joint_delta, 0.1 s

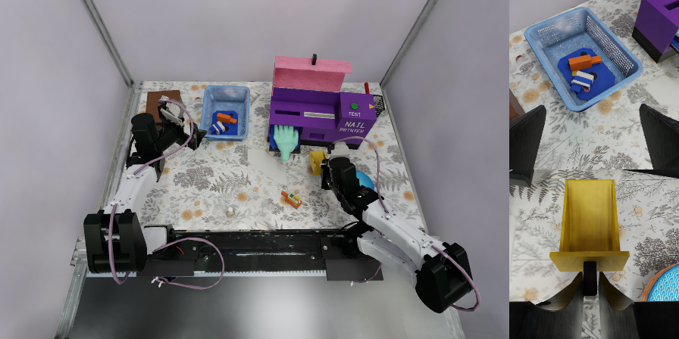R joints 28 46 19 -10 19 14, 244 -229 89, 82 6 -56, 8 -100 0, 12. L joints 2 66 38 14 35 8, 360 224 211, 81 -55 -21, -56 -83 0, 92. Camera -193 41 940, 47 -2 -88, -1 -100 2

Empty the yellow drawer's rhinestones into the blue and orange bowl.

R468582473700493461488 L500500500500500500501
